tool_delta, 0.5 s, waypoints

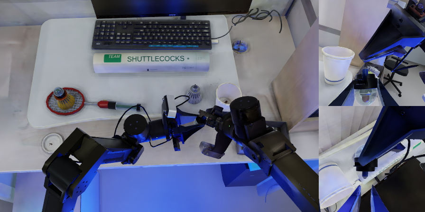R 141 728 330, -36 68 64, -83 -55 11, 15. L 110 766 317, 98 -13 16, 11 -33 -94, 32. Camera 909, 0 90 43, 100 1 0

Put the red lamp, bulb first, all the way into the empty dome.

R489500490500500499501 L500500500500500500468
